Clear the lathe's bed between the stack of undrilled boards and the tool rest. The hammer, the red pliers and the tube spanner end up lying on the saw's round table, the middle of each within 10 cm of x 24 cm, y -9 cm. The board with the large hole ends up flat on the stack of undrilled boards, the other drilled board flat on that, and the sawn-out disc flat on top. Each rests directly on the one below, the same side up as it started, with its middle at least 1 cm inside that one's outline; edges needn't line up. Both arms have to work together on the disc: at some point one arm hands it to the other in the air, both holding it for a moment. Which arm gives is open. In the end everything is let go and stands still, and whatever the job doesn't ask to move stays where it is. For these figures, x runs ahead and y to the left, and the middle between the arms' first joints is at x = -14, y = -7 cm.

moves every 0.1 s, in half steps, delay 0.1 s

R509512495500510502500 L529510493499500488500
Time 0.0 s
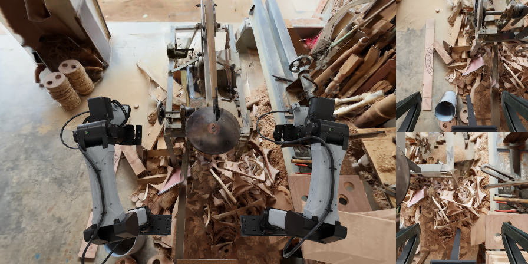C561 R583669345498589545600502502098 L435667343498589546600503499098

R519526488498522504500 L556520483500500478500
R521530486498526504500 L566524480499500472500
R528530483500534504500 L579522476501500466494
R532530481502540504500 L583518478504498462494
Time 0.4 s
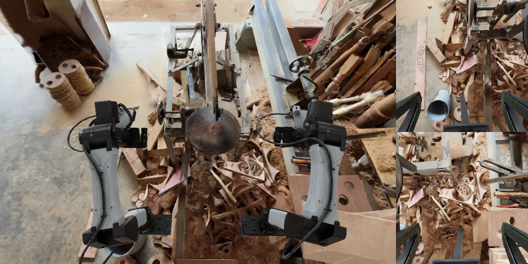C561 R585674344499590543600503495098 L441670341505589545600495499097

R530524483502536502500 L572518481501498466500
R534528483502540504495 L576518481501498464500
R538534484502546504495 L580518482502496462500
R532528485502538504500 L568516484501498468500
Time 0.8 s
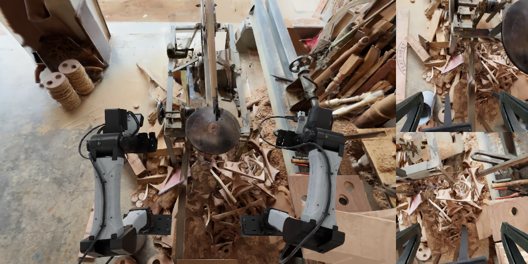C561 R589680341505591541597505478095 L452674338518587545598480499093

R534532481502542504500 L570514483501496466495
R540534482504548502500 L574514485501496464495
R547546474502554504495 L586522480500498460494
R549548475500558504495 L590520479500498458500
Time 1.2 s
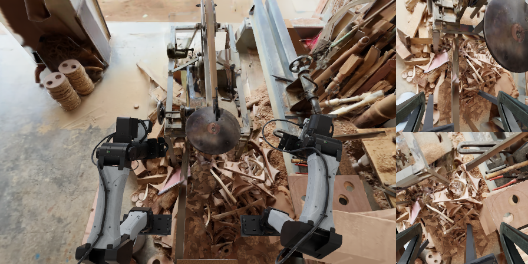C561 R594687338510592538591507458093 L463678334531584545594466499088

R548548477502558504495 L588516482502496458500
R548548477502560504500 L588514484502496456500
R549548475502560504500 L584512488502494458495
R551546475502560502500 L583512490502494458495
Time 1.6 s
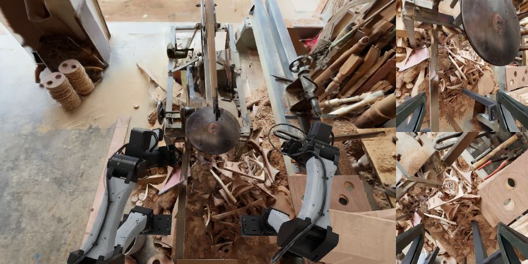C561 R601696334517593531575508435088 L476683330546578543587450498085

R551548475502560502495 L581510490502494458495
R551550473500560502495 L581508492502494458500
R551550473500560504495 L577506491502494458500
R549552473498560504500 L577504495502492460500
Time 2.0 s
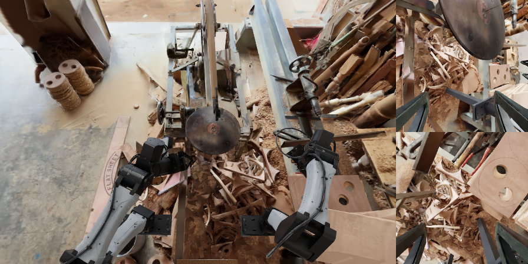C561 R608705329522594525554510416083 L488688326559569542577436498080

R549556473498558504500 L575504497502492460500
R547558470496558504500 L572500499504490460500
R549558471496560504500 L572500499504490460494
R549556471496560504500 L572496499506490460494
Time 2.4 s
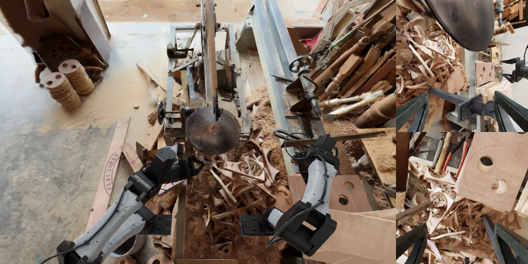C561 R614714325524596516528509404081 L500693322569560540565424500078

R547556470496560504494 L574496499506490458494
R547558468496558504494 L574494499506490456500
R545558466496558504494 L576494499506490456500
R546558464494558503500 L576490501506490454500
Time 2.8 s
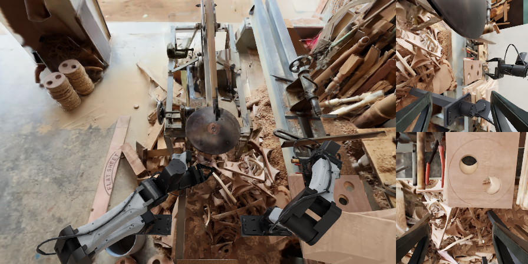C561 R622723321524597507500508400075 L511697318578548540553415500072

R544558464494558503500 L572486503506490456500
R543558466494558503500 L568482503506490456500
R529540473494544501500 L546470506508490463500
R525536472494540501495 L525460510507492471500
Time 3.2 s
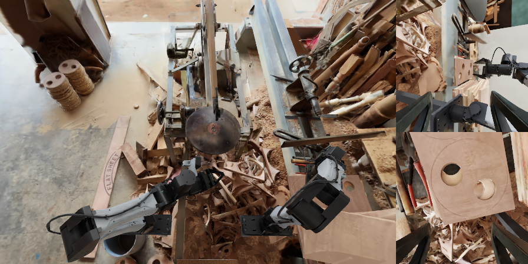C561 R629732317521598499472505404073 L522703316583539540542409502072

R523532474494538501495 L509458513506492478500
R525536470492538503500 L505470509506494484500
R516526475492528501500 L501480506505496490500
R516518479494524499500 L502486502503498492500
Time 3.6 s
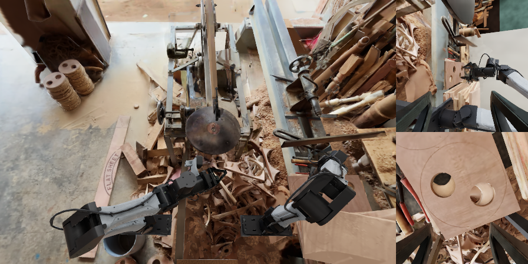C561 R632738315519598495456504410069 L524699317585530544533406501072

R518512484494522499500 L500494500
R518516480494522501500
R516516479492520501500
R516512483494518499500
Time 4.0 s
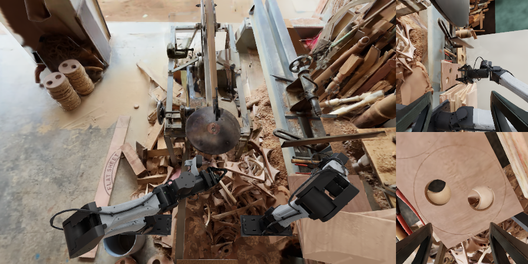C561 R634741314517598493448503415069 L524697318585528544531405501072

R515508485494518499500
R515510485494518499500
R513506485494514499500
R509502487494510499500
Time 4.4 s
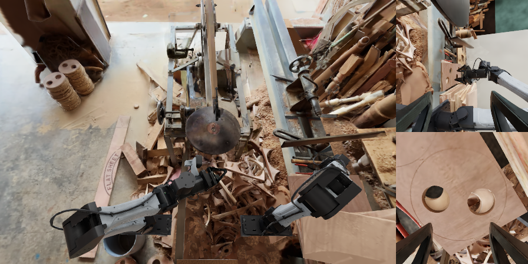C561 R636743313516598492442503418069 L524697318585527544530405501072

R507498489494506499500
R505498488494506499500
R505498488492504499500
R505498488492504501500
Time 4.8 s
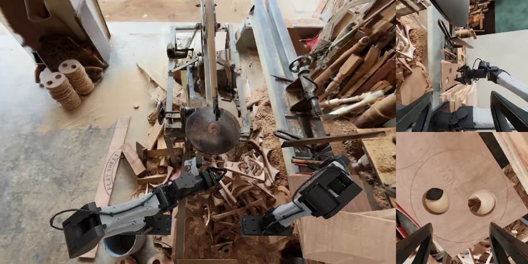C561 R636744313517598492441503419069 L524697318585527544530405500072

R503498488494504501500
R497500488494502501500
R493500489
R493500493
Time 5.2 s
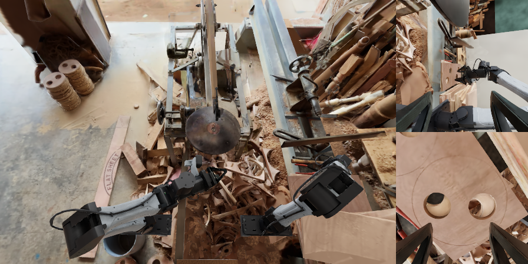C561 R638743312517598489440502420069 L524697318585527544530405500072

R494500497
R496500500
hold
hold
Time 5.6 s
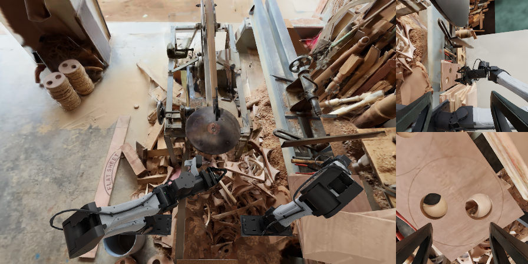C561 R637743311516598488439500420069 L524697318585527544530405500072

hold
R502528502502502500500
R506550503
R508566503
R506552503
R512540505
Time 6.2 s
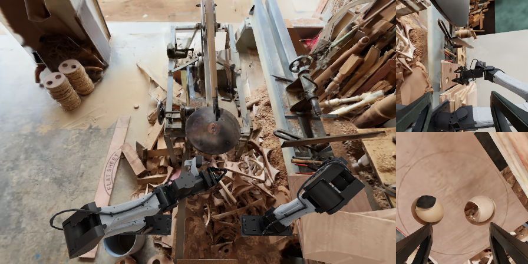C561 R637750311514598486439498421069 L524697318585527544530405500072

R515532508504502496500
R512536505
R508536503
R508530503
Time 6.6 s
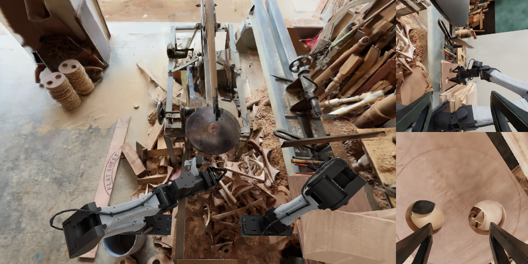C561 R638755311515598487439498421069 L524697318585527544530405500072

R508526503
R504526500
R504526498
R502524498
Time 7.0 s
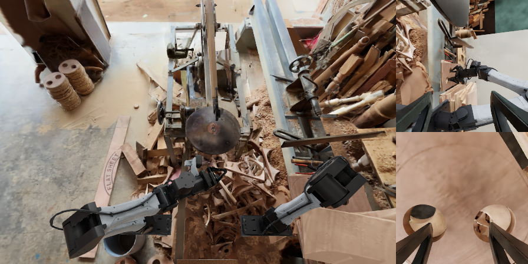C561 R639758312516598487439499421069 L524697318585527544530405500072

R502518498
R500514498
R500510498
R498510496
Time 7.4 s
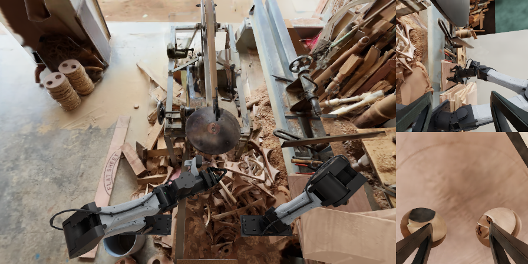C561 R639759312516598487439500421069 L524697318585528544530405501072

R496510496
R496510496
R496508496
R500506500
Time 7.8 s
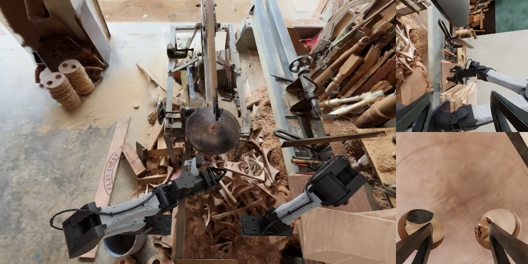C561 R639760311516598487438500421069 L524698318585528544531405501072

hold
hold
hold
hold
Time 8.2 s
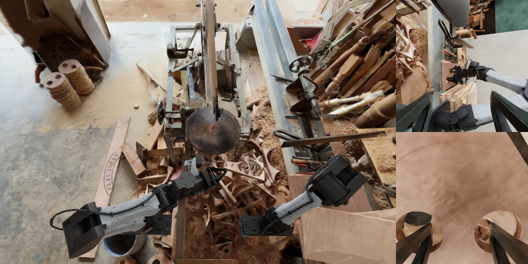C561 R639760311516598487438500421069 L524698318585528544531405501072

R498500502502502500460
R498500502502502500460
R498500502502500500460
R496500500500500500462
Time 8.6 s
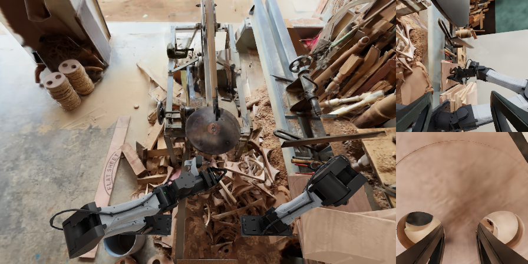C561 R639760312516598488438500421039 L524698318585528544531405501072

R498500500500500500462
R496500500500500500462
R496472500
R496444502
R493414505
